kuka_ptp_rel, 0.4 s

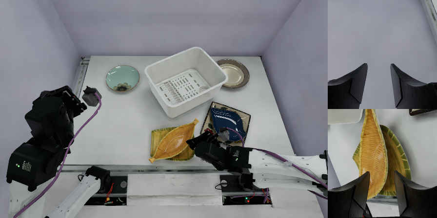R joints 72 55 27 -27 39 103, 154 -88 86, 73 24 -64, -38 -62 -68, 42. L joints -18 39 74 -54 -38 69, 197 386 398, 90 35 -26, -18 -25 -95, 42. Camera -115 46 863, 50 -1 -87, -1 -100 0

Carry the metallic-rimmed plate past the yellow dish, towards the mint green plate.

R: PTP_REL {A1 -33.32, A2 -15.33, A3 -0.36, A4 0.94, A5 -29.92, A6 -24.40}
R: GRIP(42.2)
L: GRIP(41.8)
